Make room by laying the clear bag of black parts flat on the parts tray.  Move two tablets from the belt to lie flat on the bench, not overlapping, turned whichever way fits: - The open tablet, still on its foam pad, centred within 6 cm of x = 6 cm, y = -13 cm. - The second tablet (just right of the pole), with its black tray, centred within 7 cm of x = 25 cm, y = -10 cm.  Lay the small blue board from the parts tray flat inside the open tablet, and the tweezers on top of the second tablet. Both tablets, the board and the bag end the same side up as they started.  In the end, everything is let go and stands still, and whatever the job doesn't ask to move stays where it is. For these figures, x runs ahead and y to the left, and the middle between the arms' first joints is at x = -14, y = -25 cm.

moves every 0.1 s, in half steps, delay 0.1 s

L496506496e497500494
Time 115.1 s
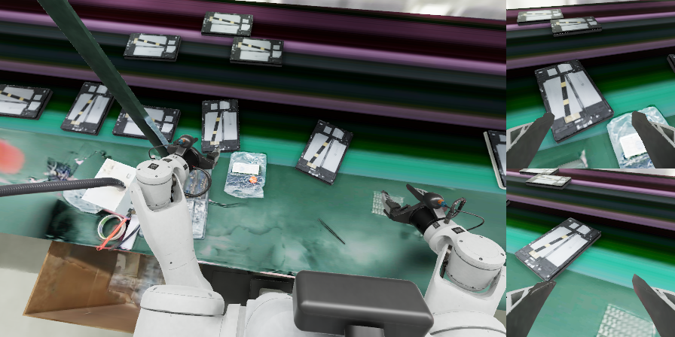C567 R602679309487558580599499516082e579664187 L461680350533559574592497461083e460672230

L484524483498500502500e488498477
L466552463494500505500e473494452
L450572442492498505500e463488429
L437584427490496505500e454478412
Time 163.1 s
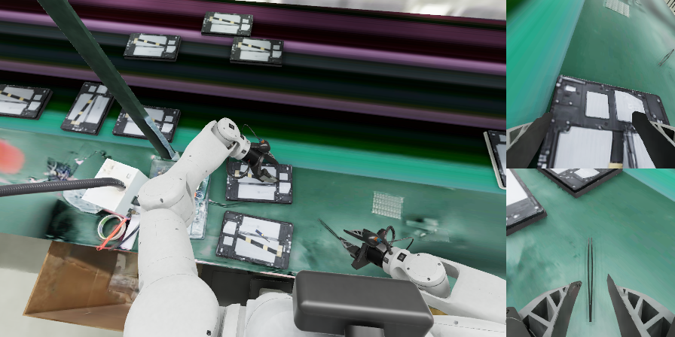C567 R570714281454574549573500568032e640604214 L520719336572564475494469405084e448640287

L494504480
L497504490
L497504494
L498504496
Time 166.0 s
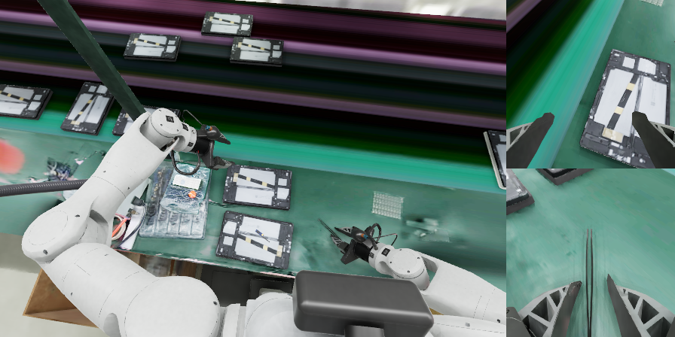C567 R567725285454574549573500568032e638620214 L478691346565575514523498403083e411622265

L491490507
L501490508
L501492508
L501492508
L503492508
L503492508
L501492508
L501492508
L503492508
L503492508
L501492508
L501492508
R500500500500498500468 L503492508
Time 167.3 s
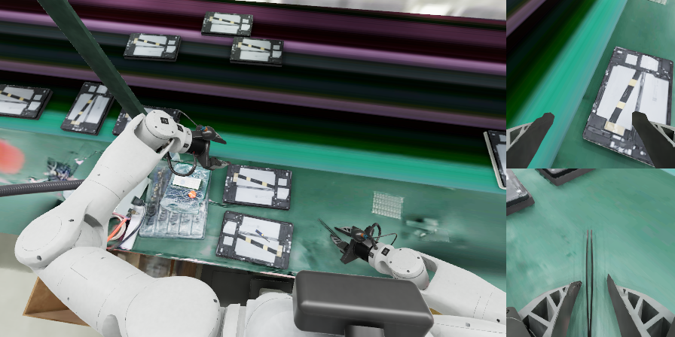C567 R567725285454574549573500568032e638620214 L476691346565575514523499403083e410622264

R500500500500498500468 L503492508
R502500500500500500481 L503492508
R500500500500500500492 L503492508
R500500500500500500492 L503492508
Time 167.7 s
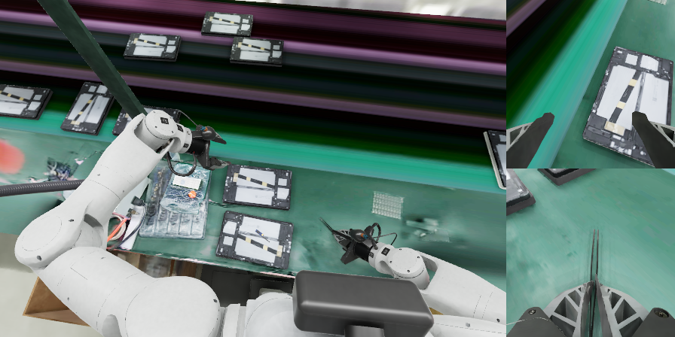C567 R567725285454574549573500569008e638620214 L476691346565575515523499403083e410622264

R500500500500500500492 L503492506
L502494504
L500496504
L500496504
L500496502
L502496502
L502496502
L502496502
L502496502
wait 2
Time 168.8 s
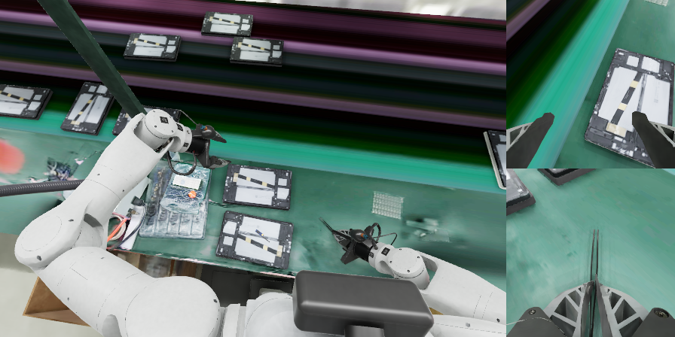C567 R567725285454574549573500569008e638619214 L477690347565574515523499403083e410622264

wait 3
R498480502
R498458504
R487434515
R476422522
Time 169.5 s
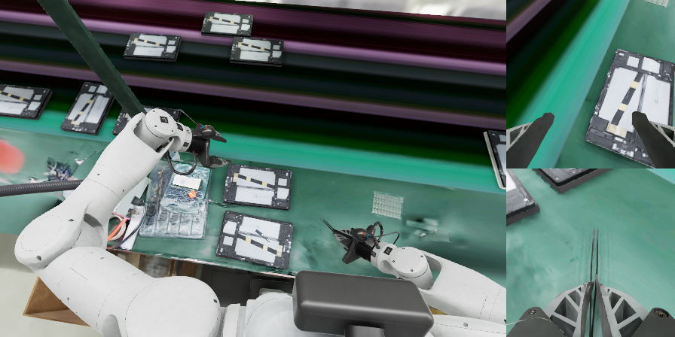C567 R566719285454575548573501568008e638618214 L477690347565574515523499403083e410622264

R438436546502496500493
R408460565502490500493
R387472577504490504493
R389482581504492504493
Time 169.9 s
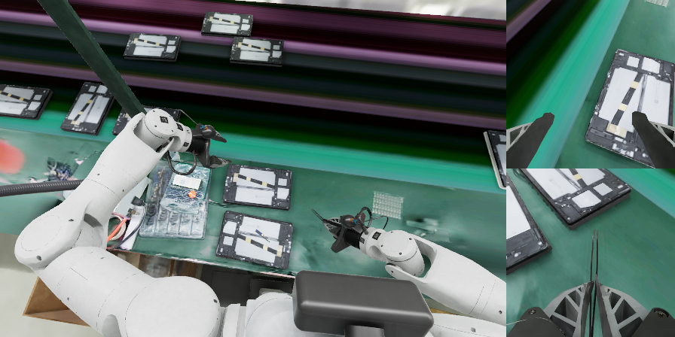C567 R550710295452575545569500572008e634627219 L477690347565574515523499403083e410622264

R391490578502492502493
R393492576502490502493
R390492574502490502493
R394496574502492500493
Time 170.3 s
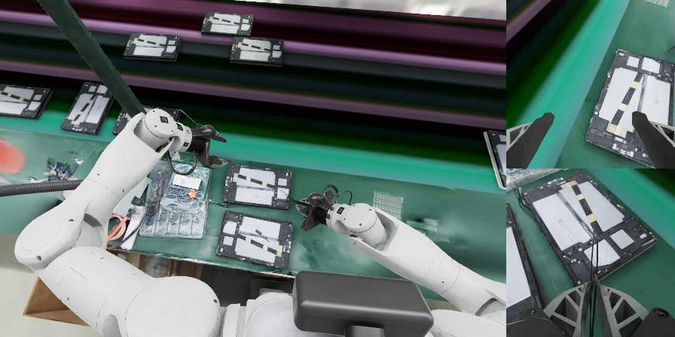C567 R527709310449575543564500577008e621648232 L477690347565574515523499403083e410622264

R390498572502492502493
R394502572500490502493
R428524551500494500493e445508573
R465542531e468500543
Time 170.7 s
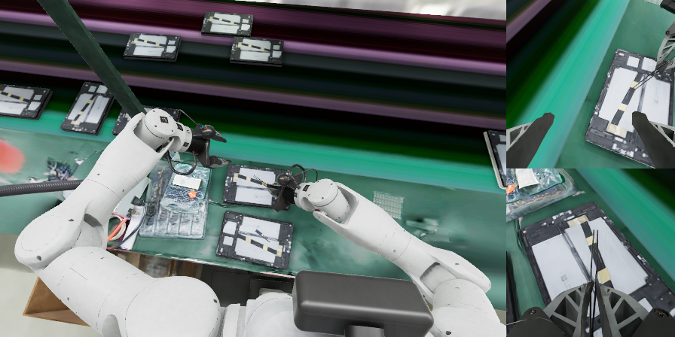C567 R507710324445573540560501580008e607656247 L477690347565574515523499403083e410622264

R491554509
R496546502
R502530498
R500516496
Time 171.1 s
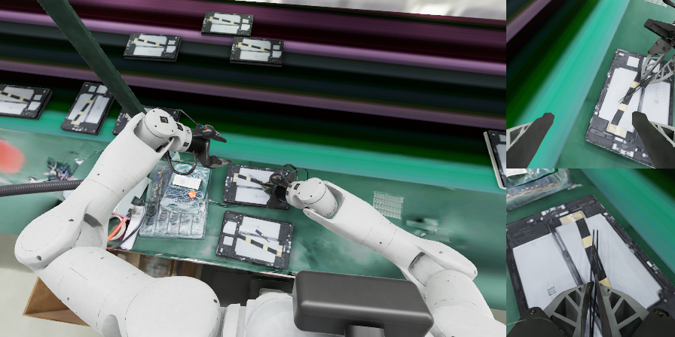C567 R506719325446574540560500580008e603657250 L477690347565574515523499403083e410622264

R500506498
R500504498
hold
hold
R500500498500498500519
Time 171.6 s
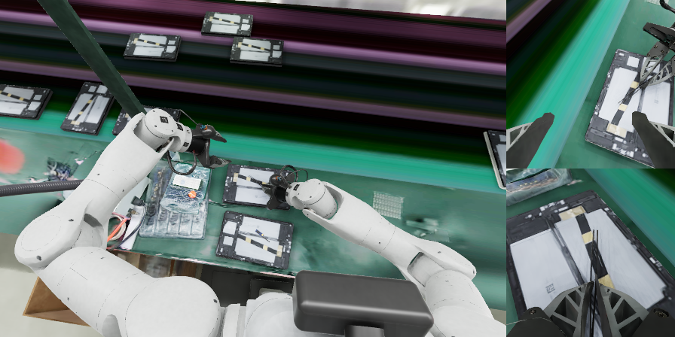C567 R506719325446574540560500580008e603657250 L477690347565574515523499403083e410622264

R500498498500498500519
R502496502500500500524
R502494502500500500512
R504470502500500500513
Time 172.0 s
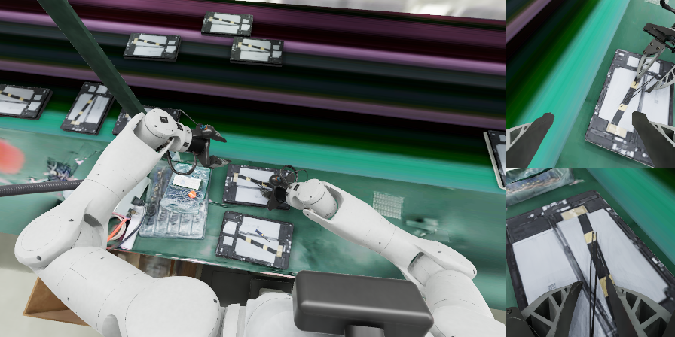C567 R505719325446574539559500581034e604656250 L477690347565574515523499403083e410622264

R508450501500500500509
R526426500502502500518
R547416492502502500514
R567424486502500502519e573446485
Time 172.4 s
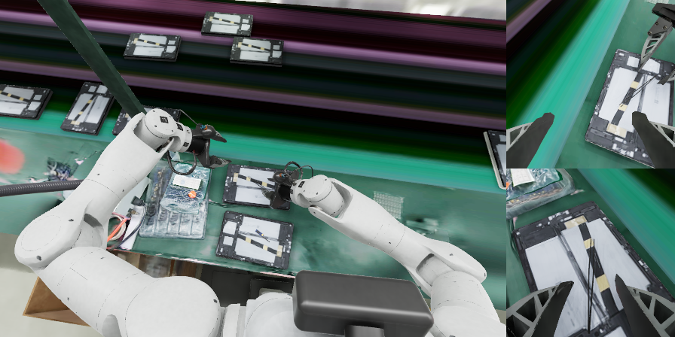C567 R511707323447575539560500580054e610652249 L477690347565574515523499403083e410622264

R578438479502500502513e580434479
R587446480504500498518
R582446474502500500512
R561458484502500500511
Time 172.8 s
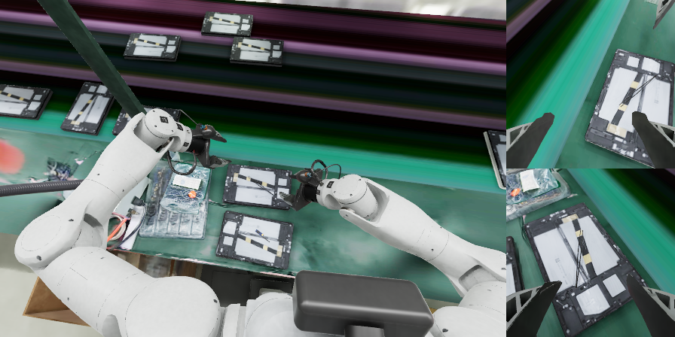C567 R527696318446574539559500580076e623642243 L477690347565574515523499403083e410622264

R539472490500500500506
R516484495
R506492501e508484501
Re505490506
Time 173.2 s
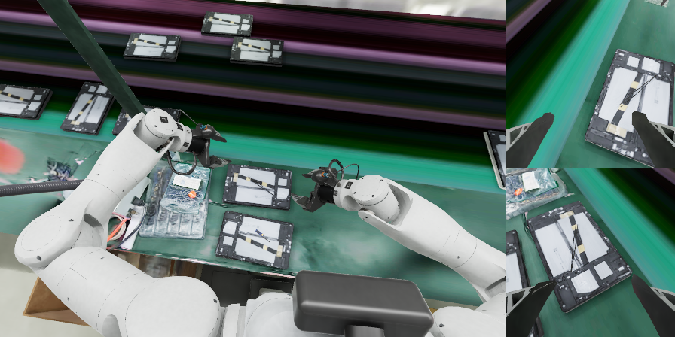C567 R532692317446574539559501580081e628636239 L477690347565574515523499403083e410622264

hold
hold
hold
hold
